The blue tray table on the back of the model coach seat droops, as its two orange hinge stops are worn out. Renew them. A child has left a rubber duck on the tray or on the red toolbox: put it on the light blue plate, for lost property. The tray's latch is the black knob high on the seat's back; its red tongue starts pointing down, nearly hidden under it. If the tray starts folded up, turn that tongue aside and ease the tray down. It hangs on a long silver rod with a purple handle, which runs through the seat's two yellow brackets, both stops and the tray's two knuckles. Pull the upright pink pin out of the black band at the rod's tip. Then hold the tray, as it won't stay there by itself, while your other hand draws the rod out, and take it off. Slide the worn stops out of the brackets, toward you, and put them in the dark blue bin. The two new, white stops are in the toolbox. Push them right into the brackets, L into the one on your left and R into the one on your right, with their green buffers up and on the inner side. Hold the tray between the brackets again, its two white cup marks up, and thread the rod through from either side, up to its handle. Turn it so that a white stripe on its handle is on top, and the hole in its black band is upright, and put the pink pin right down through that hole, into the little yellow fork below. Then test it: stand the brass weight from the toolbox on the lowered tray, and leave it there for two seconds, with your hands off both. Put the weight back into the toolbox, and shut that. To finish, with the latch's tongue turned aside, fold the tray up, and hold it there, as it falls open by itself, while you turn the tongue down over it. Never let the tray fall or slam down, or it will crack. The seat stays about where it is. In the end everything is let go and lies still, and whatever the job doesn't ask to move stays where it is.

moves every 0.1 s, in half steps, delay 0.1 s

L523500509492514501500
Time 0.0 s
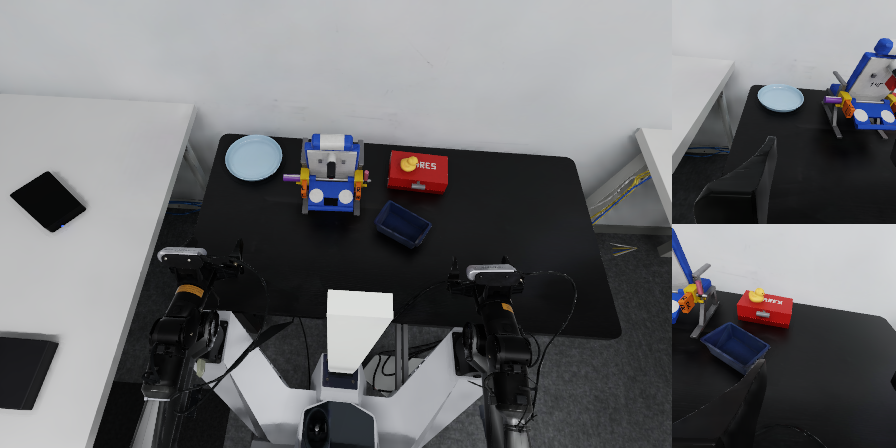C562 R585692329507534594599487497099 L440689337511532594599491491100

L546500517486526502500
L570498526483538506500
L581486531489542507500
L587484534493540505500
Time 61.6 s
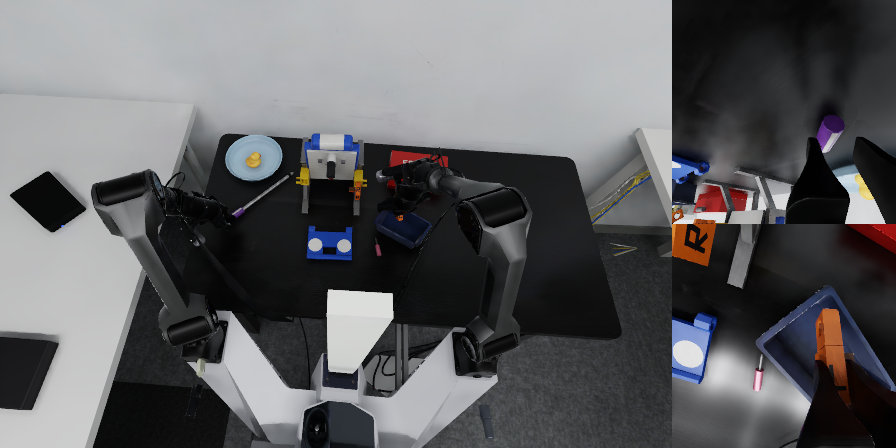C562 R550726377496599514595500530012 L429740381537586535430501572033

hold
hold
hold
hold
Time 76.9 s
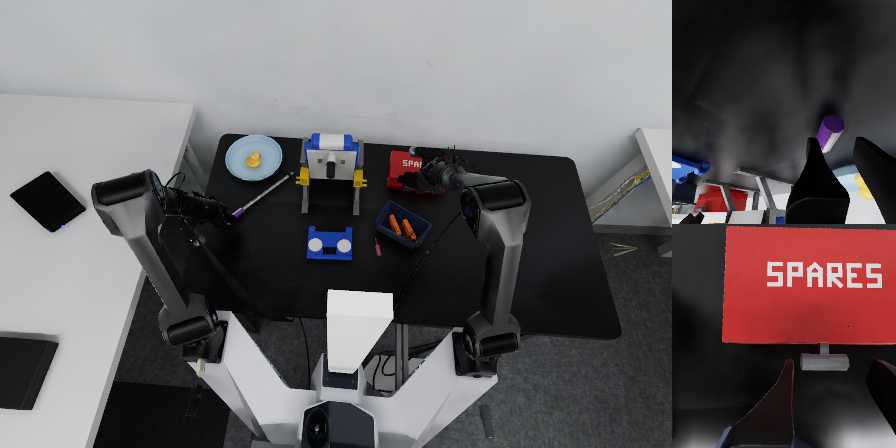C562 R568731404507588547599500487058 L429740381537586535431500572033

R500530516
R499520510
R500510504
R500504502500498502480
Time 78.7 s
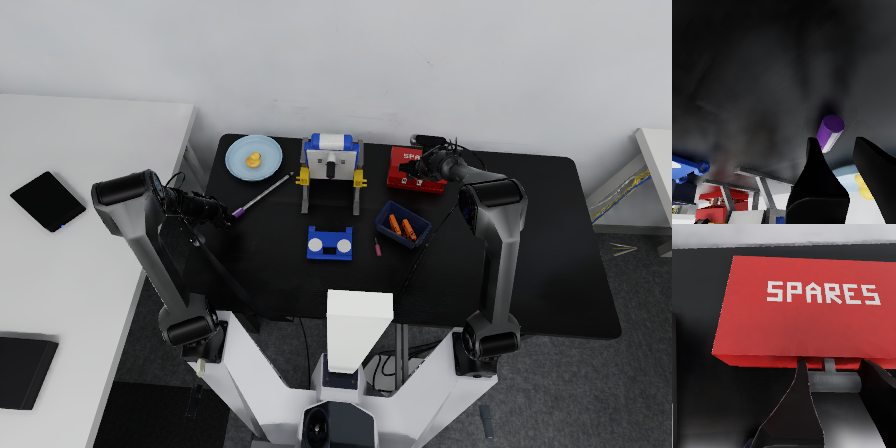C562 R569725412508586550599499486040 L429740381537586535431500572033

R508430571520498500500
R509446567516498498500
R507458565512498497500
R507468565512496497500
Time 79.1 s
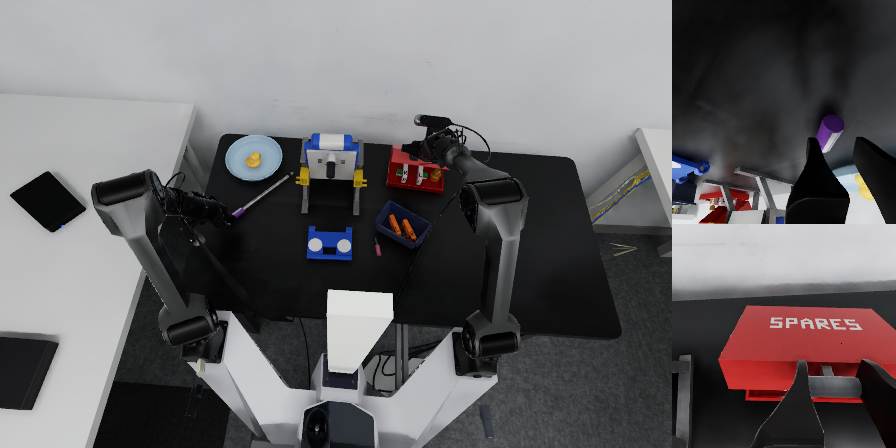C562 R571716424508581557599500486040 L429740381537586535431500572033

R507476565512496497500
R505484565510496497500
R503490565510498499500
R502496540
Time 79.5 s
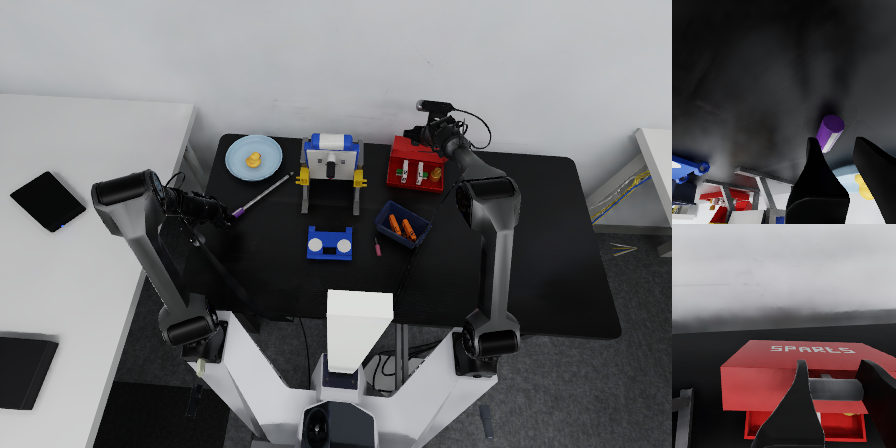C562 R573712435508577563599501486040 L429740381537586535431500572033

R500502534504498498500
R500504534504498498500
R500504536
R500506522
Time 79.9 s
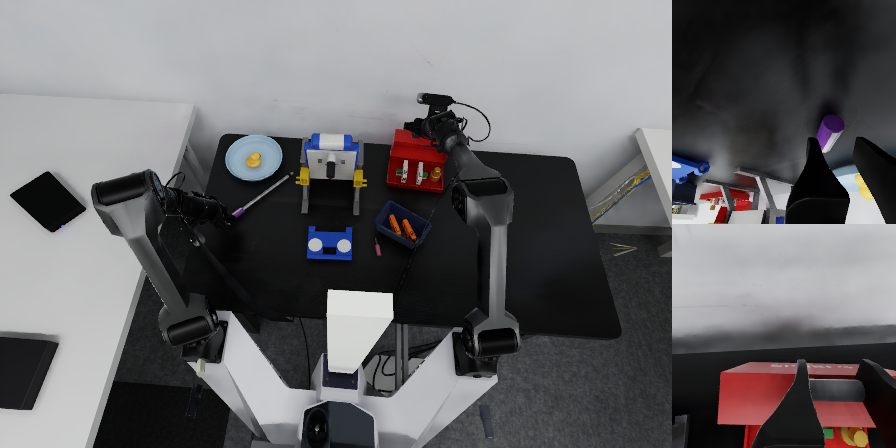C562 R574712443508574566599501486040 L429740381537586535431500572033

R500506516500498498500
R498506514502498498500
R498508516
R498508516
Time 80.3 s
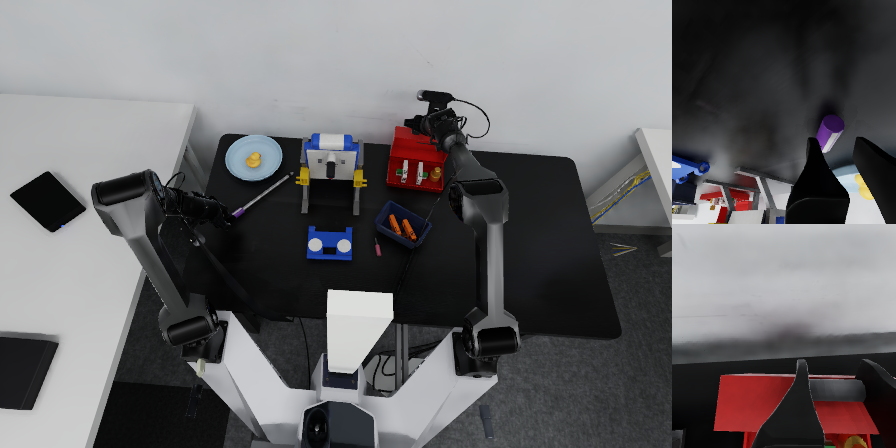C562 R574713446509573567599501486040 L429740381537586535431500572033

R498508516502498498500
R498508514
R499508512
R497506506
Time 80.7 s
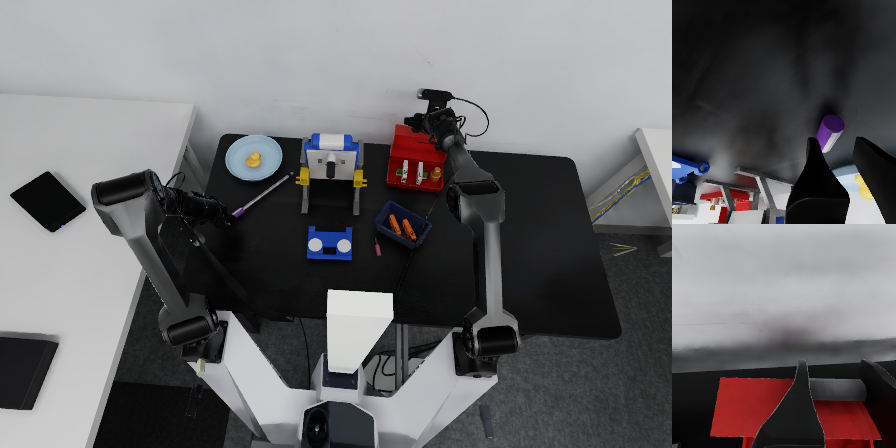C562 R575714449509572569599501486040 L429740381537586535431500572033

R496504500
R496502498
R496504498
R496502496
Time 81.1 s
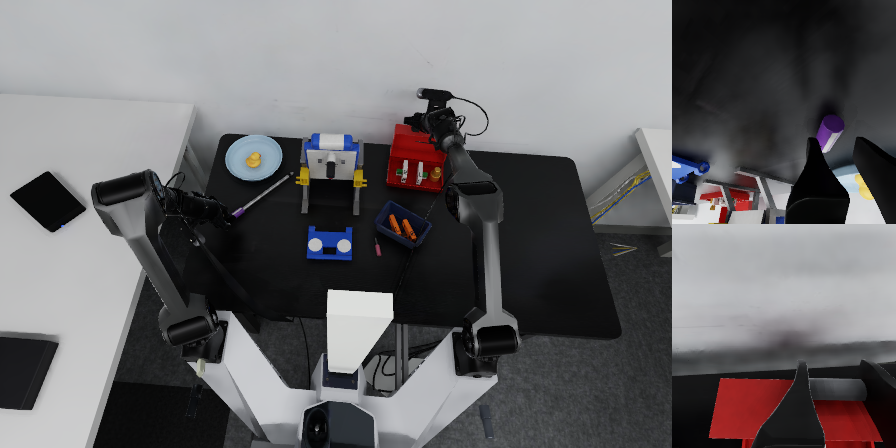C562 R575714450509572569599501486040 L429740381537586535431500572033

R498502496
R498502496
R498502496
R498502496
R498502498
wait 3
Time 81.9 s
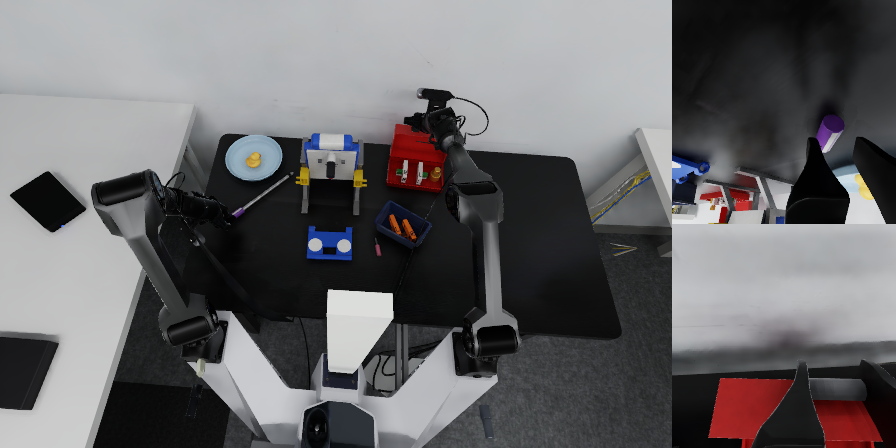C562 R575714450509572569599501487040 L429740381537586535431500572033

R498502498500500498515
R498502498500500498515
R500500500500502500509
R506490505
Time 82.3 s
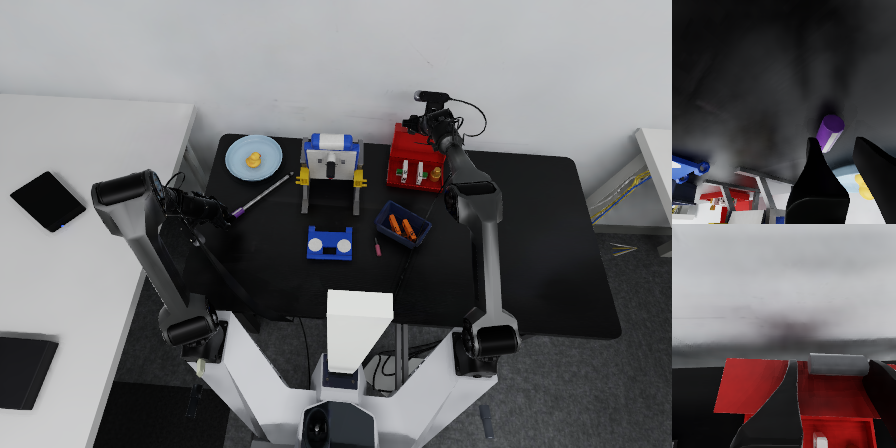C562 R573716449508573567599500488053 L429740381537586535431500572033

R507488507
R505490507
R498482478504502502505
R492474449504500502505
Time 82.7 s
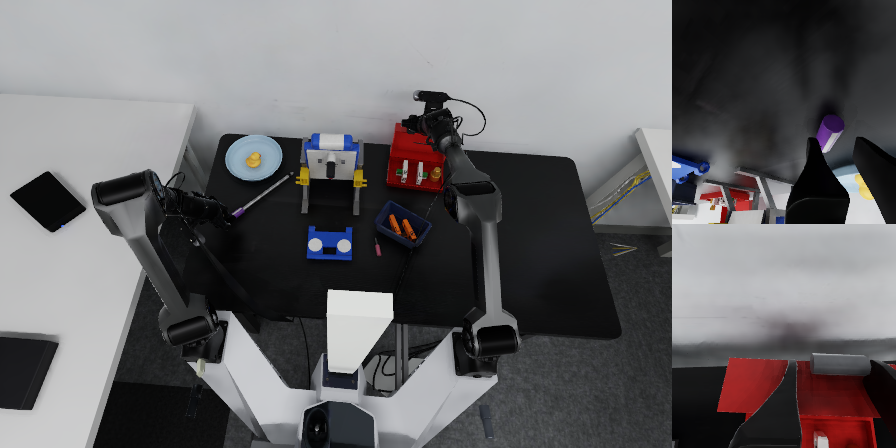C562 R573716448509573567599499488054 L429740381537586535431500572033

R489476455
R491490451500498504507
R490508441492498503507
R493520431485500504500
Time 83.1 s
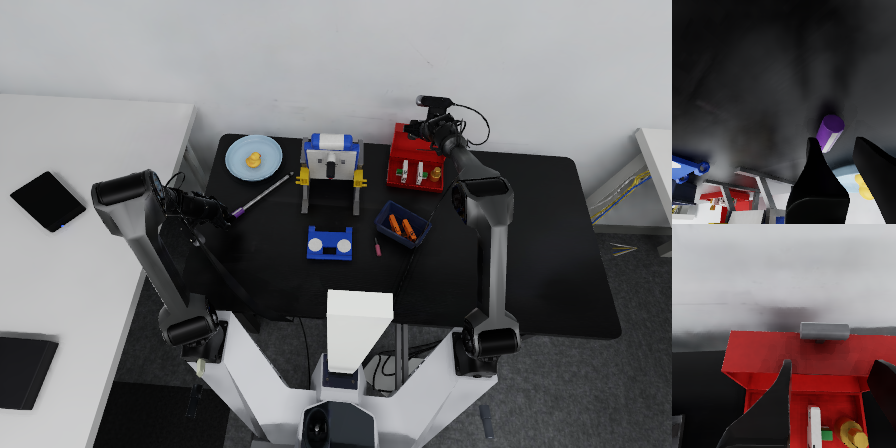C562 R573714440509574566599500487062 L429740381537586535431500572033

R497532431481500504507
R499538436481500504507
R500538442481500504500
R499532454484500502500
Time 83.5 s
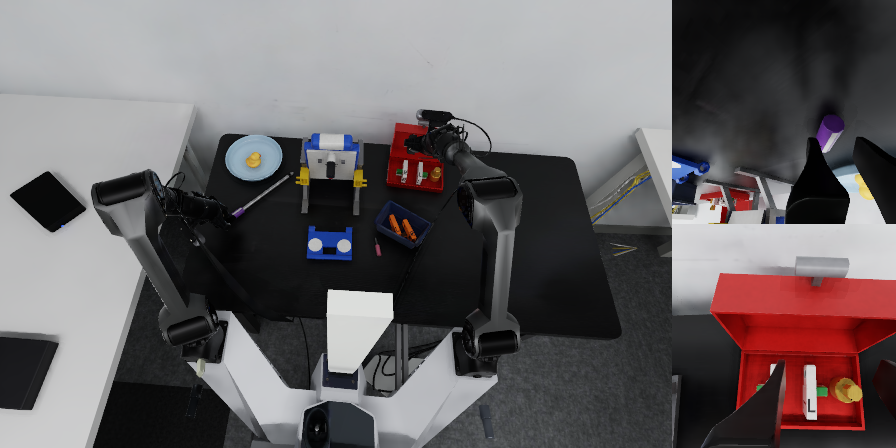C562 R574719428508581558599499487070 L429740381537586535431500572033

R498526462488500503506
R498522464488500503506
R498520466488500503500
R499516472490498503500
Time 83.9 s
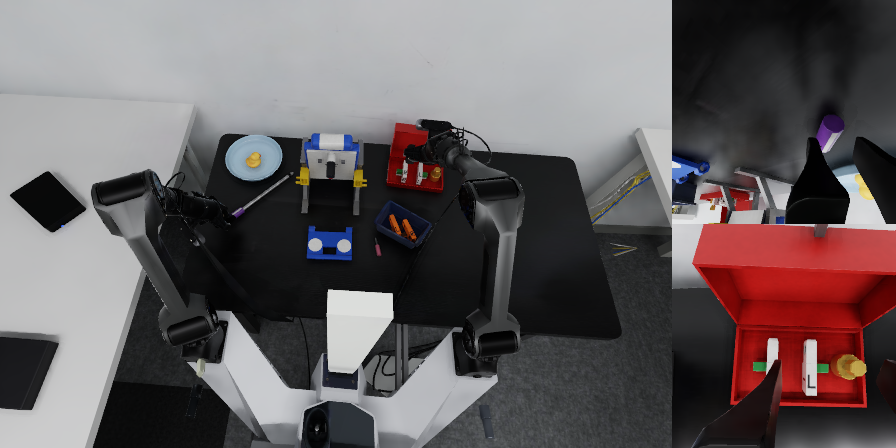C562 R573723423508585552599499487075 L429740381537586535431500572033

R499514476492500501500
R500512478492500501500
R502512478492500501500
R501512476492500501500
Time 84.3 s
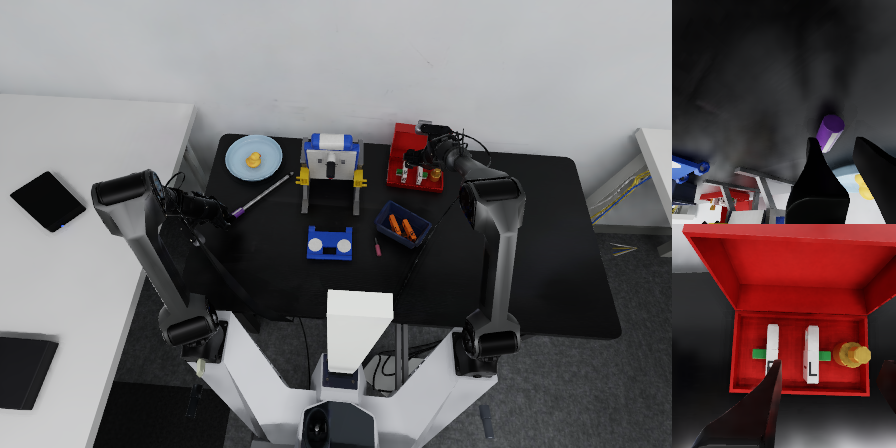C562 R573725420507587549599499488075 L429740381537586535431500572033

R500512478494500501500
R502508482
R501504488
R501502494
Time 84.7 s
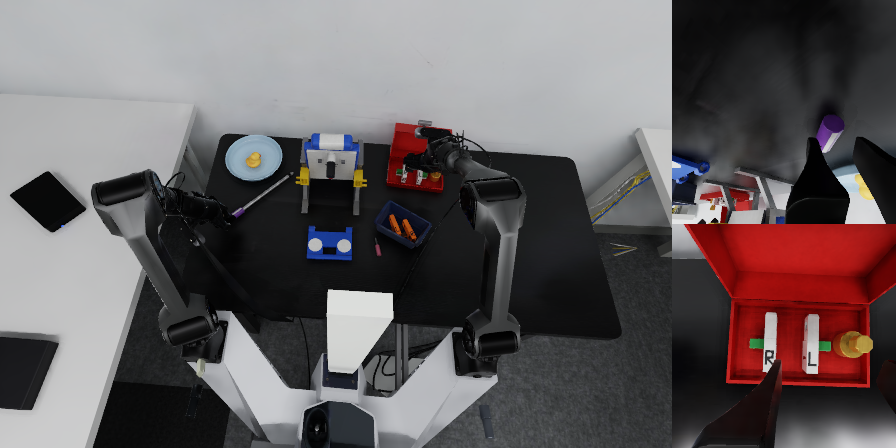C562 R573727417507588547599499488075 L429740381537586535431500572033

R500500496
R500500496
hold
hold
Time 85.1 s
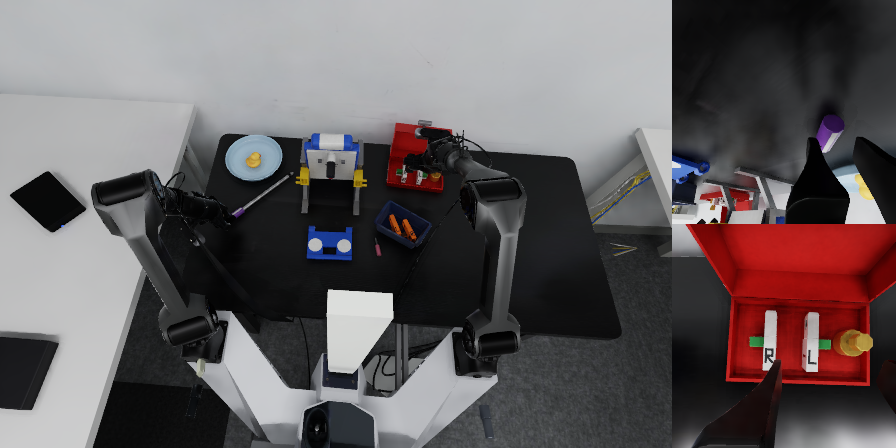C562 R573727417507588546599499488075 L429740381537586535431500572033

hold
hold
hold
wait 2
R494520499506502501479
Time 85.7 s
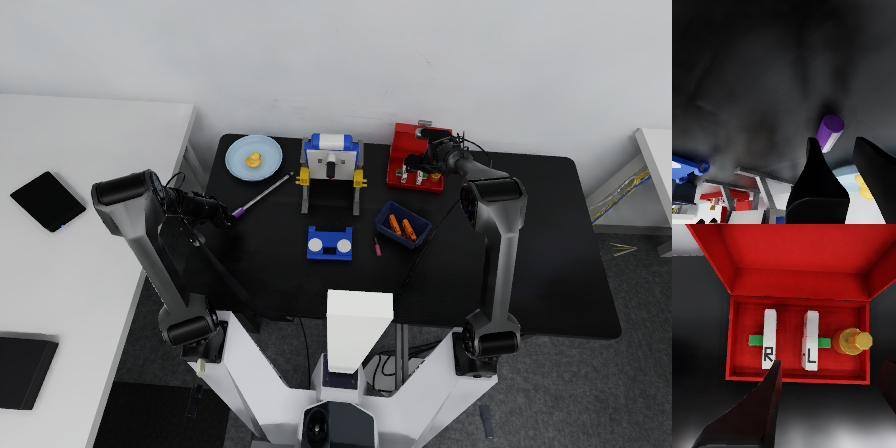C562 R573727416506589546599499488075 L429740381537586535431500572033

R490540497514502500479
R487556495520502500467
R485562494522502500476
R484560502516500500482
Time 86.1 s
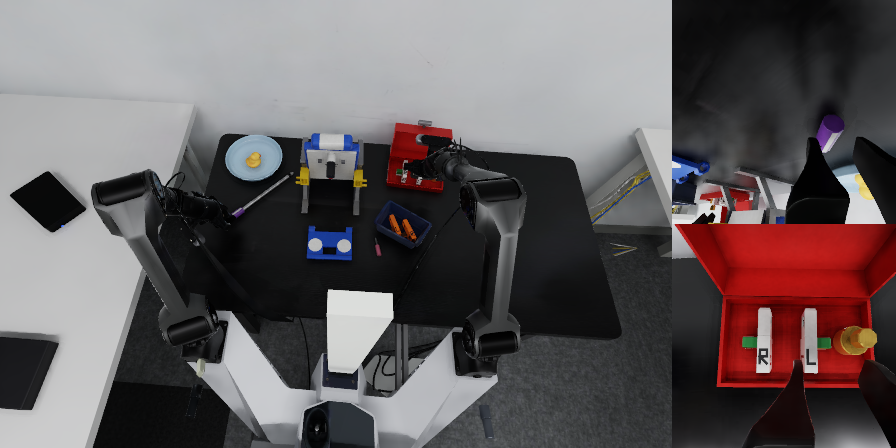C562 R574732416508584553599500485040 L429740381537586535431500572033

R487554511510500501492
R494548517
R498542520
R498526516
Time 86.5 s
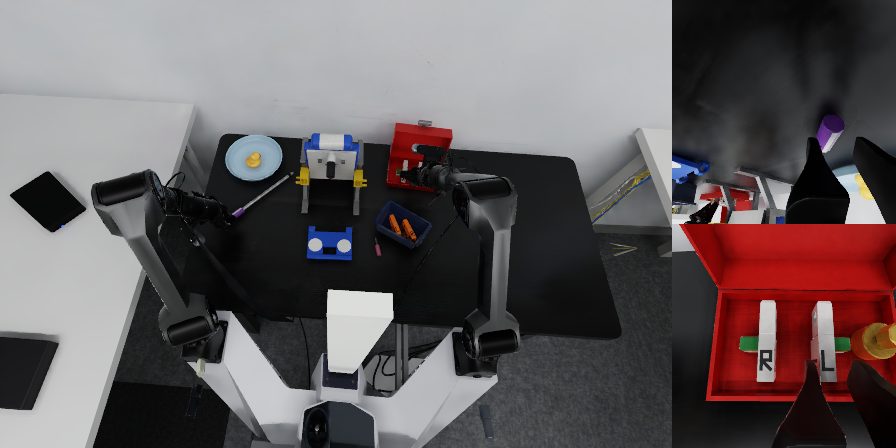C562 R573739417508581558599501485028 L429740381537586535431500572033

R499514510
R501508506
R501508506
R501508506500500498481
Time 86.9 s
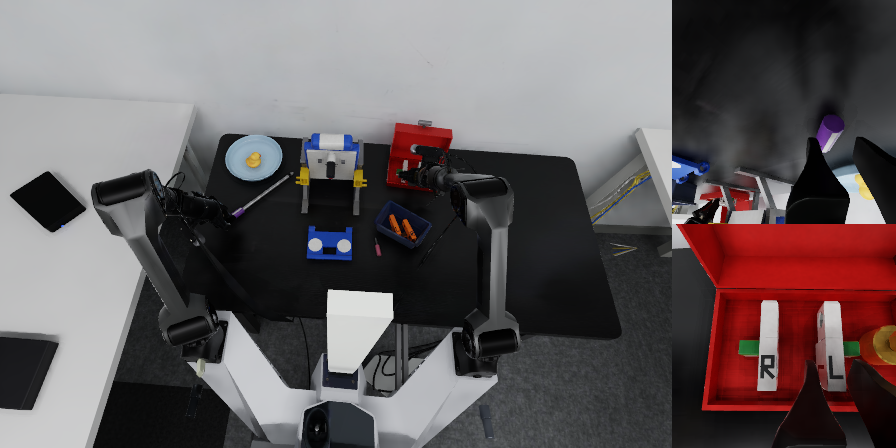C562 R572741418508581558599501485028 L429740381537586535431500572033

R502508504500500498481
R502506502500500498490
R500504500
R500504500
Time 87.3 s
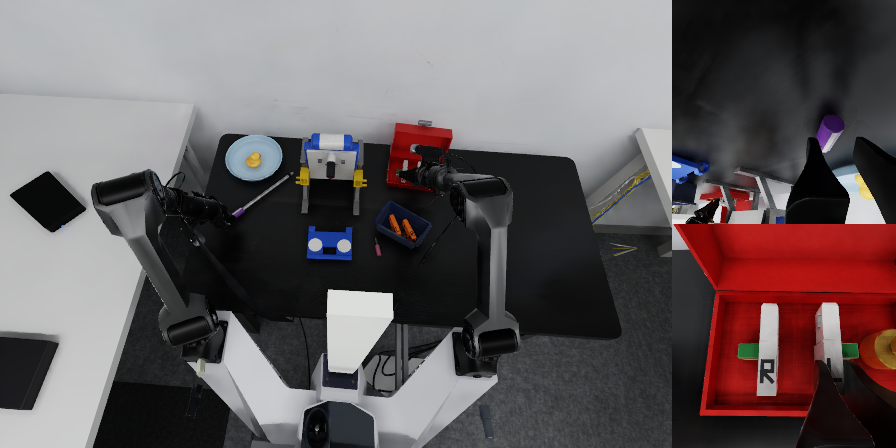C562 R572741419508581559599501486012 L429740381537586535431500572033

R500504498
R499482492498500500504
R498460486
R496436477
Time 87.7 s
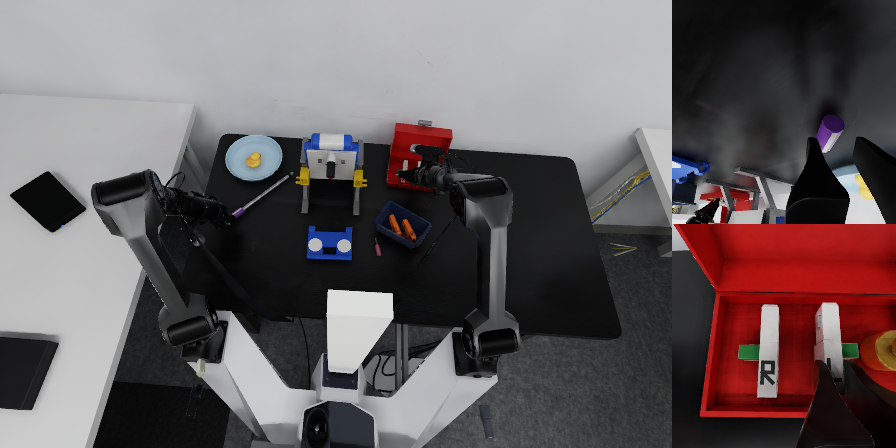C562 R572741419508581558599501486012 L429740381537586535431500572033

R495414475
R496432481
R497460490
R497484494
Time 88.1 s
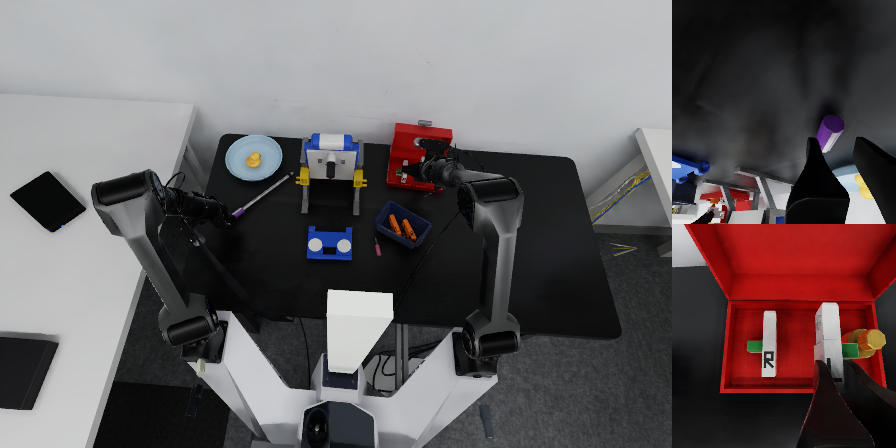C562 R573731416508581558599501485012 L429740381537586535431500572033

R497492494
R497490494
R497490494
R498490498
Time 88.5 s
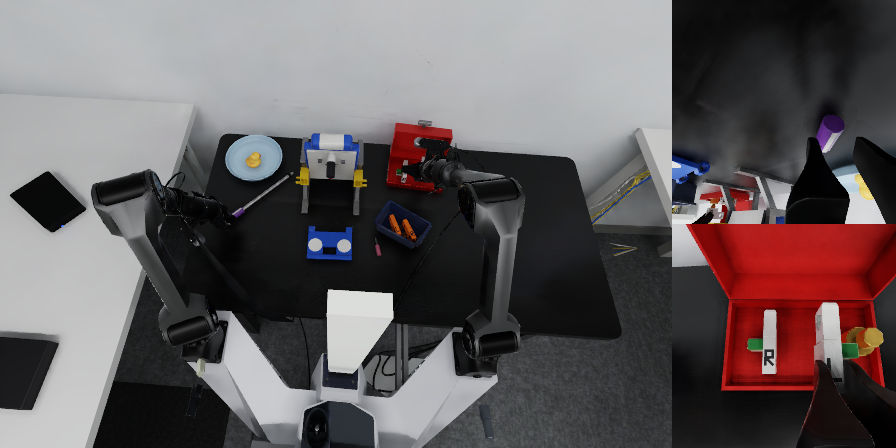C562 R573731415508581558599501485012 L429740381537586535431500572033

R498492500
R498494500
hold
hold
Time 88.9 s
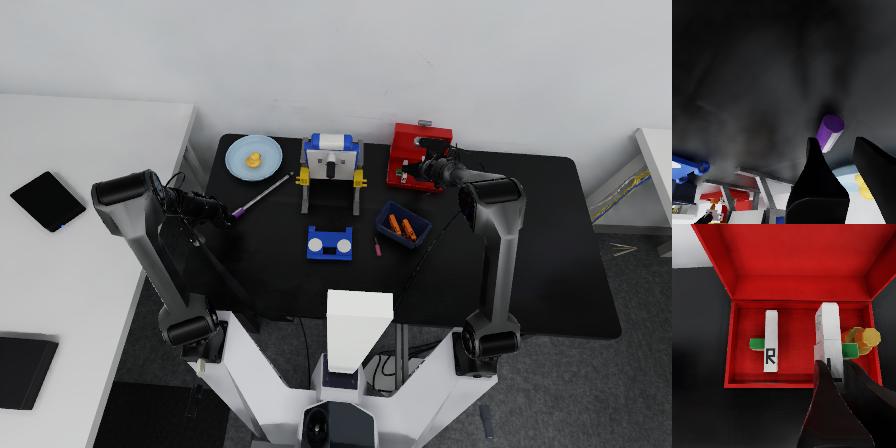C562 R572730415508581558599501485012 L429740381537586535431500572033

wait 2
R489482475
R475464451
R462444427
R455432419
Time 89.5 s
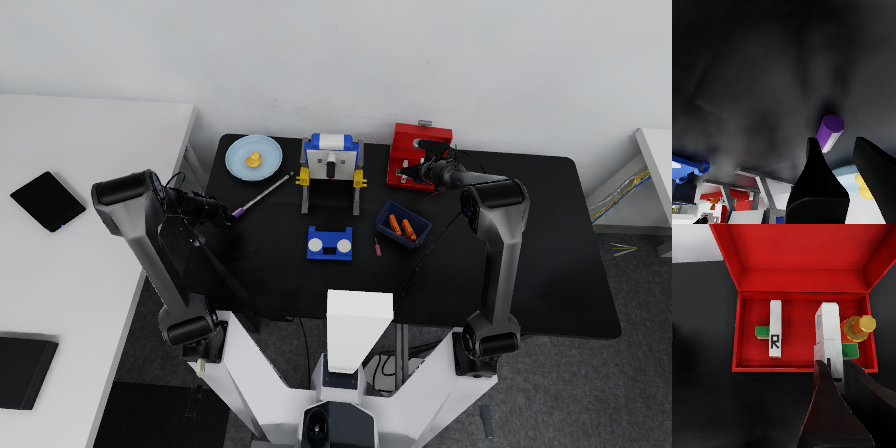C562 R570726410508582557599501485012 L429740381537586535431500572033

R449430414500498500500
R445432412
R448444420
R452454428
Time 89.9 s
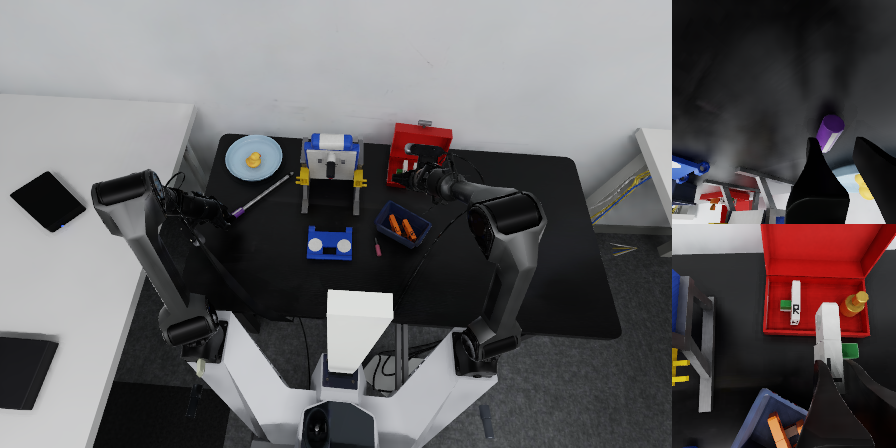C562 R561714396507581558599500488012 L429740381537586535431500572033

R456462439
R454464443500502500500
R450468444
R448470446498500502500
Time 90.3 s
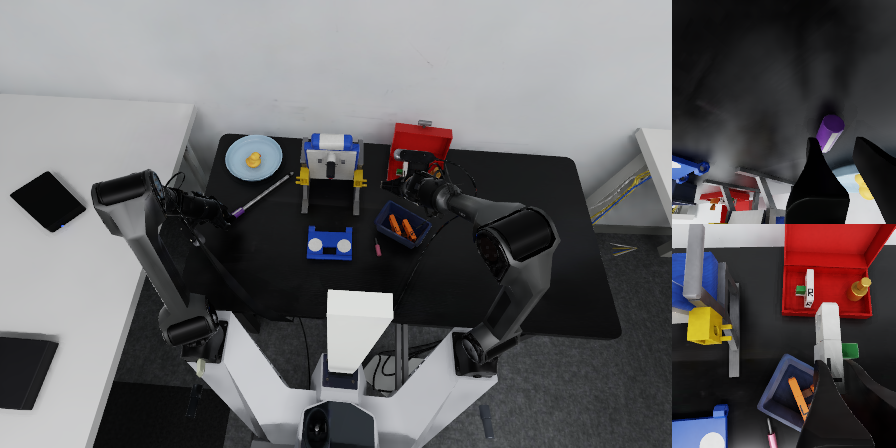C562 R552706385507581559599500488012 L429740381537586535431500572033

R441476449
R437480453
R434482459500502500500
R427486468502500502500
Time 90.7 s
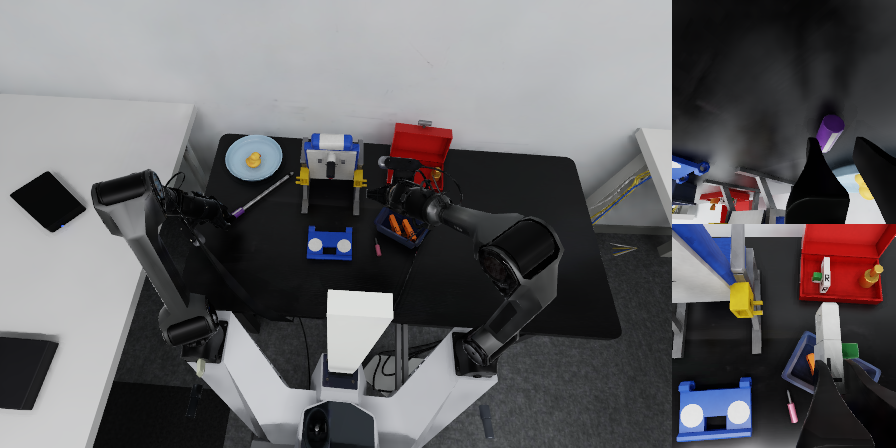C562 R542703376506582558599500490012 L429740381537586535431500572033

R420488475
R418494479
R420496475502500500500
R425496470
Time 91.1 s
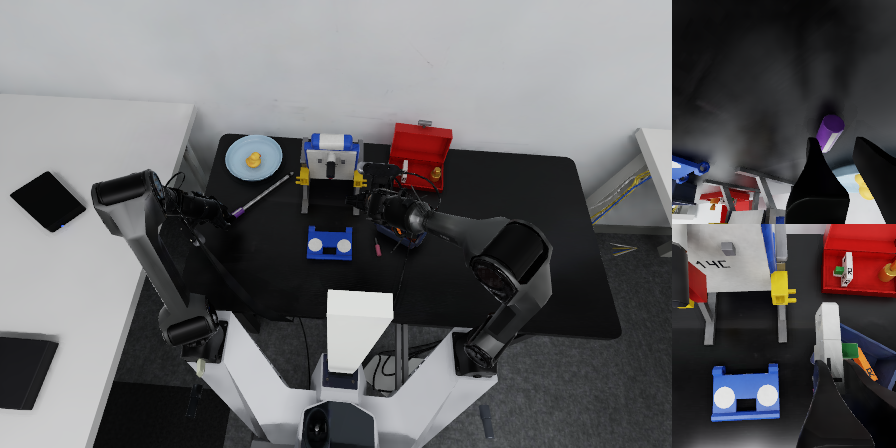C562 R529700371504581559600501491012 L429740381537586535431500572033

R427494466
R423498471498502498500
R420504477498500500500
R422510481
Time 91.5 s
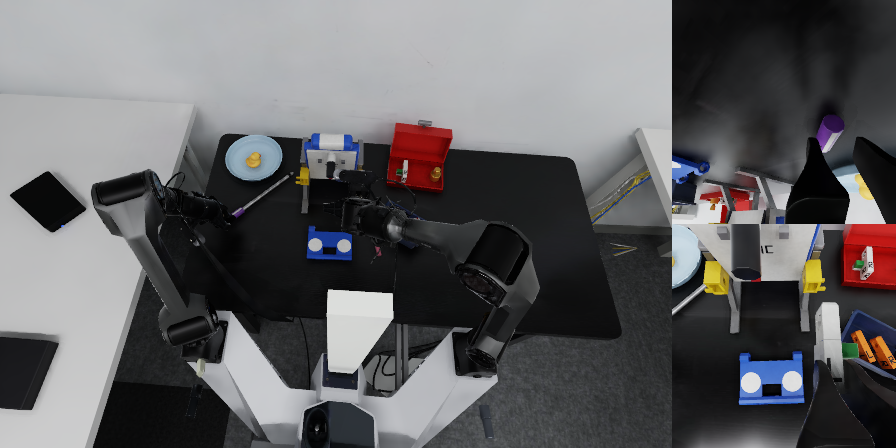C562 R516698365503581559600501493012 L429740381537586535431500572033

R422522493
R423534506
R426540514500500498500
R433548527
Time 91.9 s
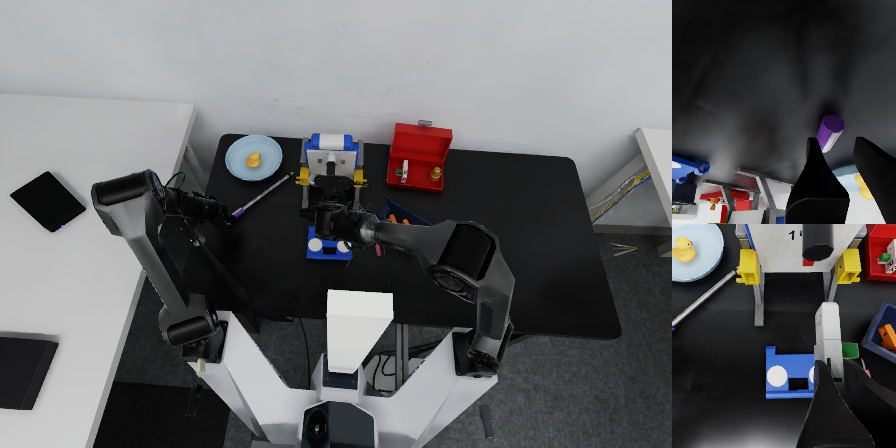C562 R502701364503581559600501494012 L429740381537586535431500572033

R440554536502500500500
R445556542
R449558547502498500500
R450556549
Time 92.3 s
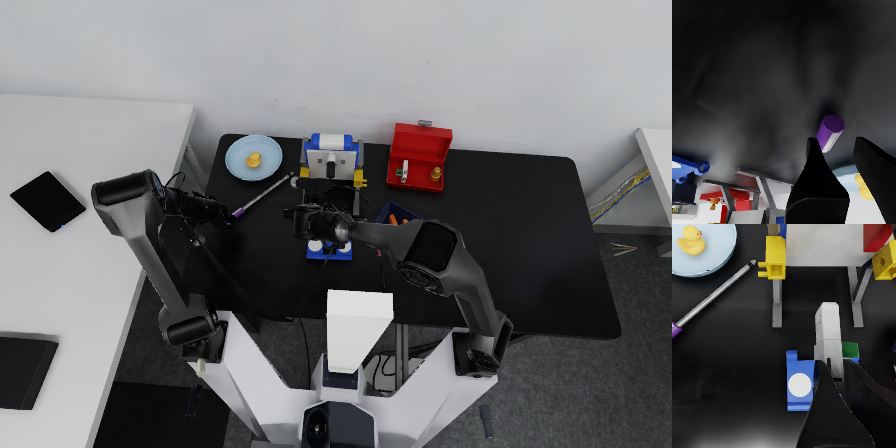C562 R492710368503581559600500495012 L429740381537586535431500572033

R459552546
R469542541
R480532540
R486522539
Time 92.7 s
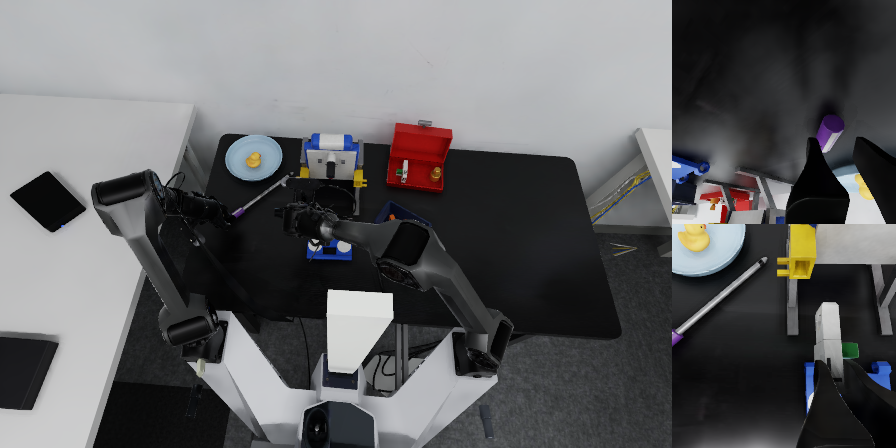C562 R486718374503581559600500495012 L429740381537586535431500572033

R490518537
R493516531
R495514528
R495514526
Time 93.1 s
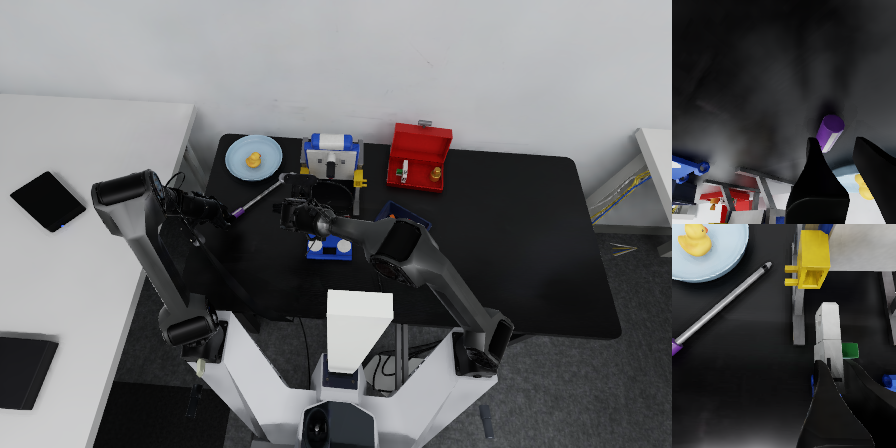C562 R485720378502581559600500495012 L429740381537586535431500572033

R497514526
R497514526
R498512522
R500510516
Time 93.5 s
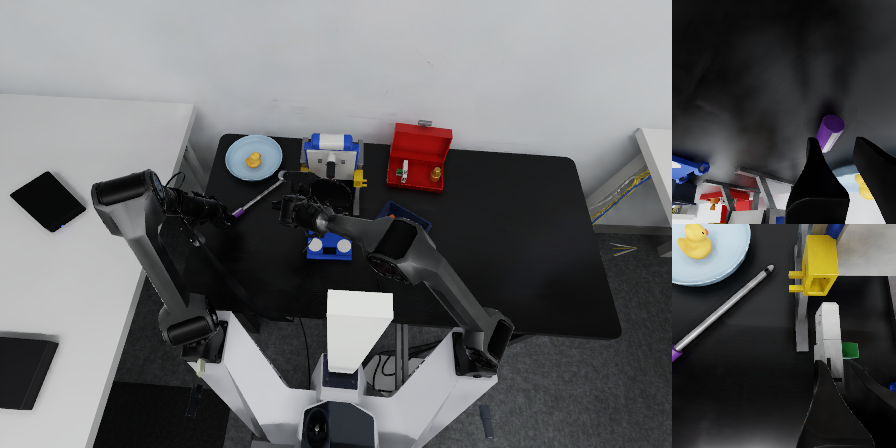C562 R484721381502581559600501496012 L429740381537586535431500572033

R501508512
R501508510
R501508510
R501506510
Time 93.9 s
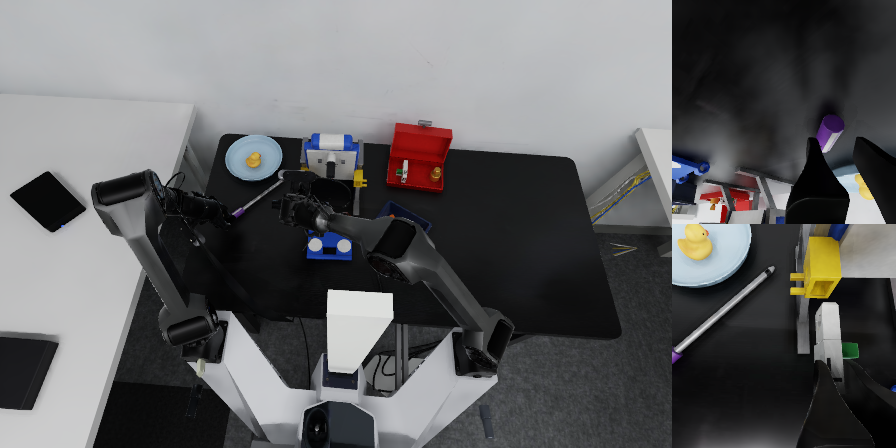C562 R484721382502581559600501496012 L429740381537586535431500572033

R501506508
R502502504
hold
hold
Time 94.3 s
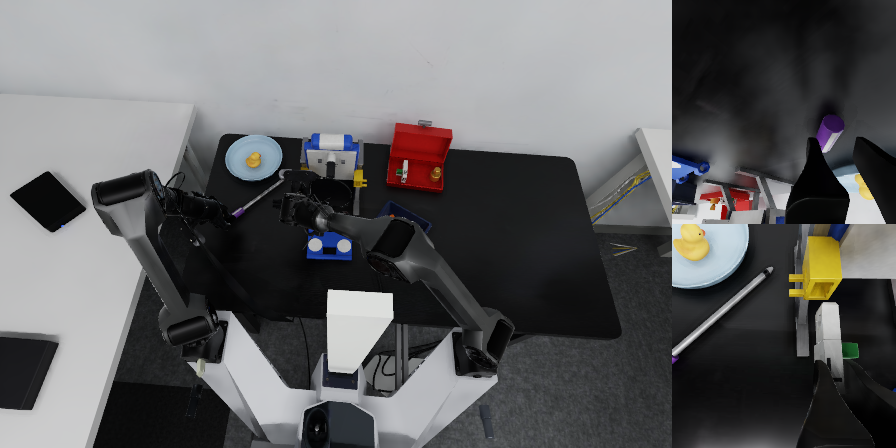C562 R484722383502581559600500495012 L429740381537586535431500572033

hold
R495500506
R493498511
R496498516
R500500514
R504502515
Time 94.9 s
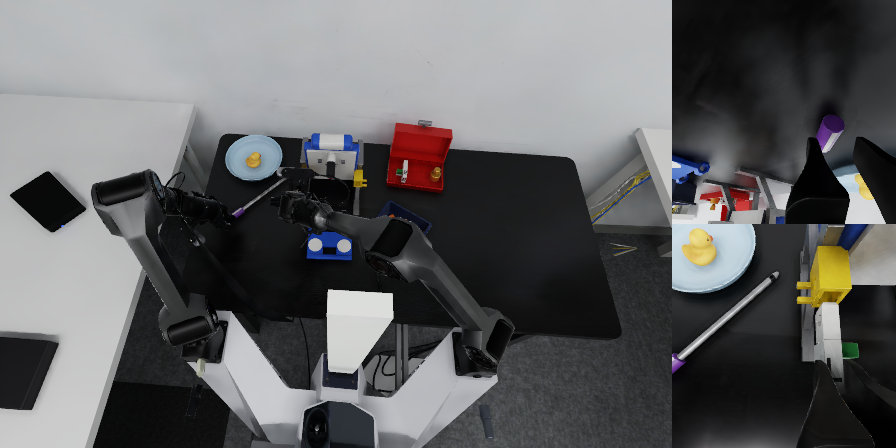C562 R482722385501580560600502497012 L429740381537586535431500572033

R504502515
R504502515
R504502515
R506500517
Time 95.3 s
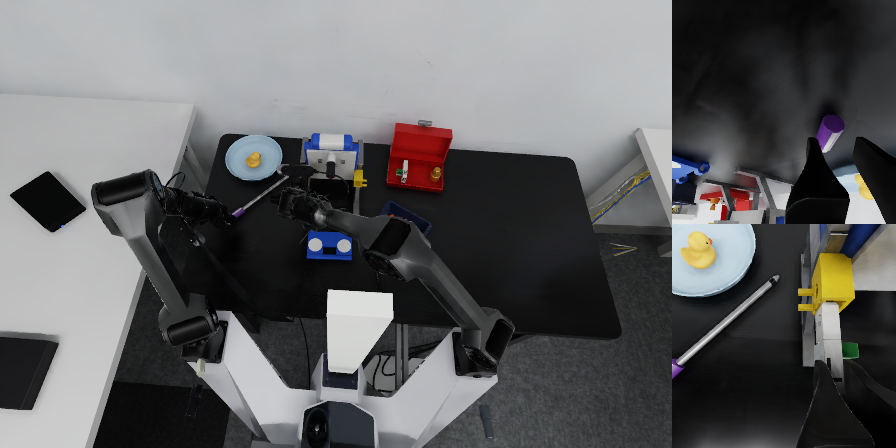C562 R482722386501581559600501496012 L429740381537586535431500572033

R508500517
R508500515
R510498515
R510498515
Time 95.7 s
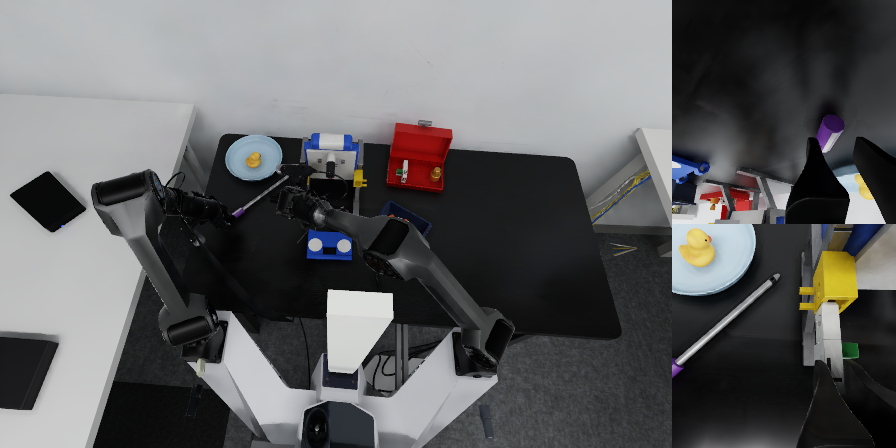C562 R482722387502581558600501497012 L429740381537586535431500572033

R510498515
R511498513
R509500511
R509500509
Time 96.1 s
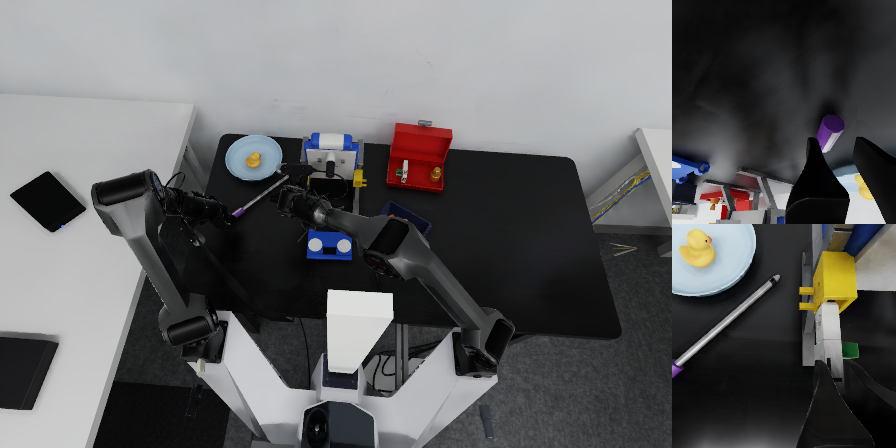C562 R482722387501581559600500497012 L429740381537586535431500572033

R507498507
R506498505
hold
R499502494
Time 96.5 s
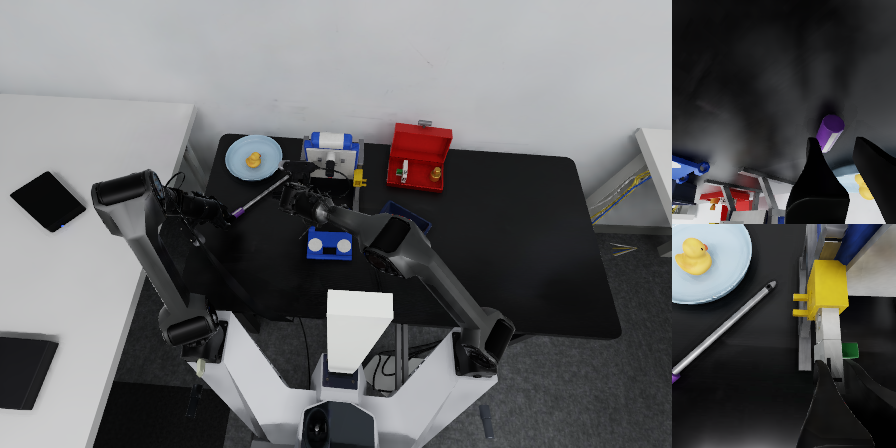C562 R483722390501581559600501496012 L429740381537586535431500572033

R495502487
R495502489
R497502490
R497502490
R497502490
R497502492
R499502494
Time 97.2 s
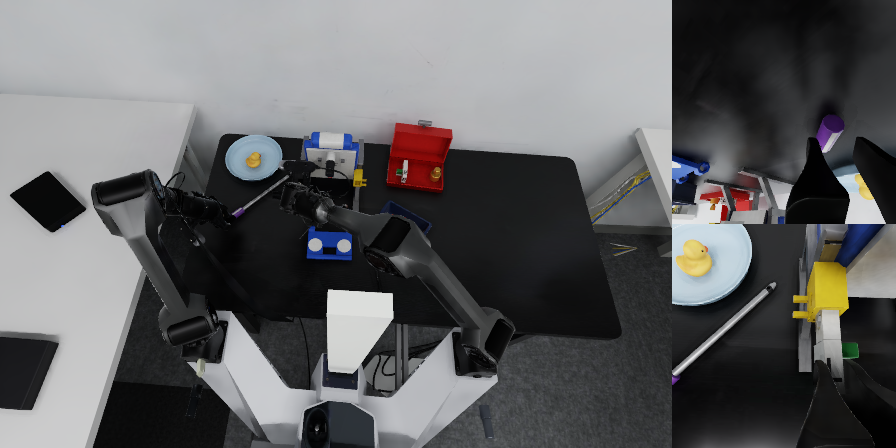C562 R483722389502580559600501496012 L429740381537586535431500572033

hold
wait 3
R499500506
R499500510500502500500
R498500514
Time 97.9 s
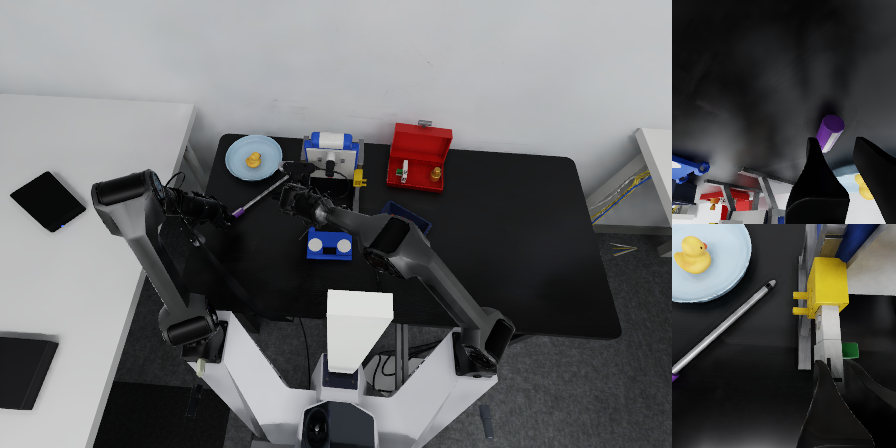C562 R483722389502581559600500496012 L429740381537586535431500572033

R498500518500504500500
R498498516
R499500510
R499500508
